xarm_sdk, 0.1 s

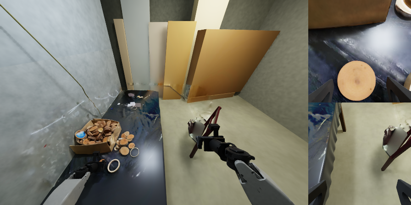R 450 -242 374, 79 0 -61, -1 -100 0, 89. L 441 504 26, 59 1 -81, 4 -100 1, 68. Base. Camera 152 61 854, 81 0 -58, 0 -100 0
right.set_servo_cartesian([449.9, -241.8, 373.8, -179.9, -52.2, -0.5])
right.set_gripper_position(841)
left.set_servo_cartesian([440.8, 504.2, 26.3, 179.1, -36.2, 2.7])
left.set_gripper_position(642)
base.move(0.0, 0.0, 0.0)

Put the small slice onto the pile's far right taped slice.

right.set_servo_cartesian([450.0, -241.9, 373.8, -179.9, -52.2, -0.5])
left.set_servo_cartesian([443.3, 509.6, 24.4, 179.5, -36.3, 2.7])
left.set_gripper_position(652)
